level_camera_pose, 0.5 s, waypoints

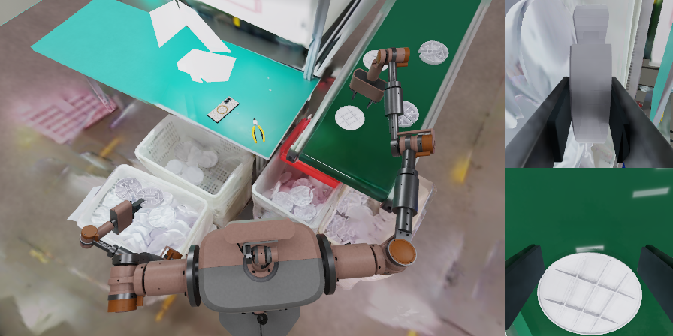R 474 1022 863, 10 98 15, 78 2 -62, 69. L -550 1304 486, 44 50 75, 24 -87 44, 22. Camera 1606, -1 89 46, 100 1 0
R618756466510598515578502438069 L362826372544550575524413544022

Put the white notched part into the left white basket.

R618756466510598515578502438070 L361826373544550575524413543000
